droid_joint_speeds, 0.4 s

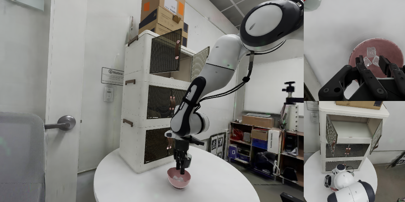R joints 20 43 -13 -116 18 156 -79, 569 56 72, -1 0 -100, -96 29 1, 38. Camera 148 564 442, 82 -57 -2, -57 -82 7

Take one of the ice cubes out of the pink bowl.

[-0.08, 0.06, 0.08, -0.02, -0.06, 0.11, -0.18, 0.57]
